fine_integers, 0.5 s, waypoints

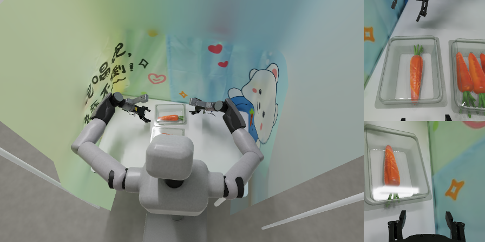R 582 -60 129, 39 64 -66, 91 -14 40, 70. L 500 223 107, 10 -63 -77, -99 -13 -2, 70. Camera -194 -33 1319, 48 3 -87, 7 -100 1
58178,-5969,12949,-18965,-19197,-11942,7040,49959,22324,10740,19549,-17304,7240,7040

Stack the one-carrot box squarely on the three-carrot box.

60042,-5972,12945,-19162,-19296,-12399,7040,51116,22208,10958,19551,-17332,6979,7040
